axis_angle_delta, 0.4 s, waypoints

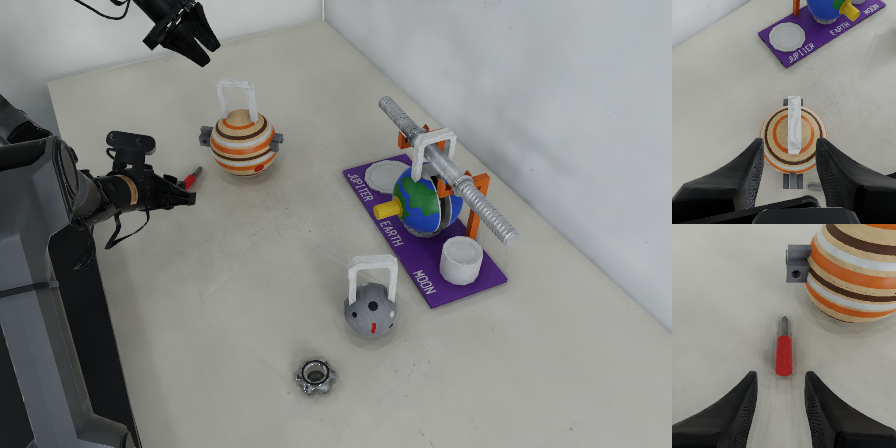R 184 219 45, 55 60 -58, 74 -67 1, 36. L 309 294 232, 51 -38 -78, -63 -77 -4, 40. Camera 126 -558 669, 31 64 -71, 89 -45 -1

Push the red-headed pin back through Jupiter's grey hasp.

right rotation: 0.55 0.44 -0.71 0.1; gripper: 3.6
left position: -0.3 -0.3 -0.4; rotation: -0.67 0.67 -0.31 1.7; gripper: 4.0
